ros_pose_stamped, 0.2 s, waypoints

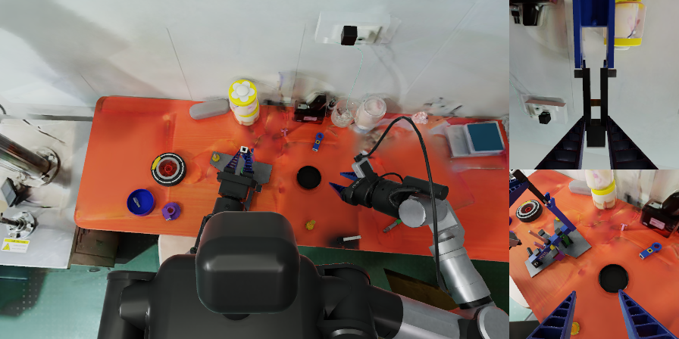R 330 -287 251, 52 58 -63, 64 -75 -17, 50. L 417 -8 249, 97 -26 -4, 26 97 -1, 26. Camera 41 -34 1244, 31 0 -95, -1 -100 0
right_pose: {position: {x: 0.3304, y: -0.2871, z: 0.2511}, orientation: {x: -0.859, y: -0.279, z: -0.371, w: 0.217}}
right_gripper: {position: 0.0497}
left_pose: {position: {x: 0.4166, y: -0.0078, z: 0.2492}, orientation: {x: 0.091, y: 0.717, z: -0.093, w: 0.685}}
left_gripper: {position: 0.0256}

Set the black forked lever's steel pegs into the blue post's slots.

right_gripper: {position: 0.0501}
left_pose: {position: {x: 0.4168, y: -0.0090, z: 0.2480}, orientation: {x: 0.093, y: 0.716, z: -0.092, w: 0.686}}
left_gripper: {position: 0.0000}
